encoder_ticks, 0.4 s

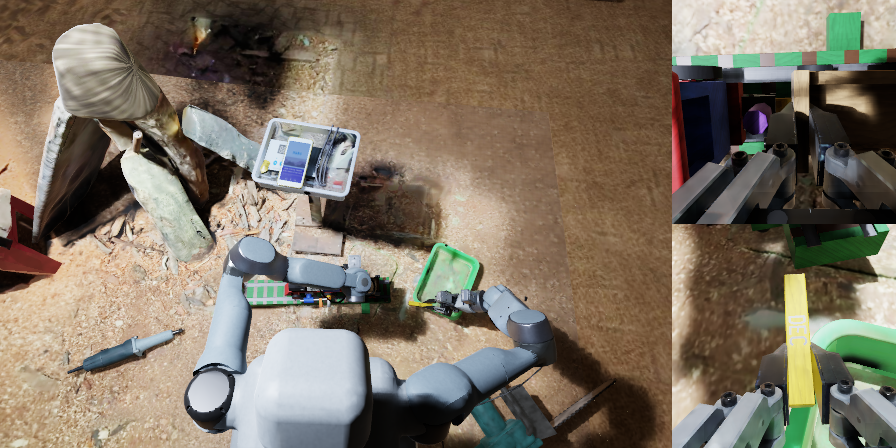R joints -11 33 -88 50 49 42 -44, 338 -361 78, 7 69 -72, 99 -12 -2, 15. L joints 171 87 -89 -80 -152 -8 -57, 405 -80 122, 24 0 -97, 3 -100 0, 8. Camera 25 -30 1568, 40 1 -92, 3 -100 0
1928,2424,1044,2622,2607,2528,1552,15,3998,3042,1041,1136,323,1953,1400,8

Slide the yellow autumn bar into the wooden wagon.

1943,2469,1129,2604,2580,2487,1466,0,3998,3042,1041,1136,323,1953,1400,0
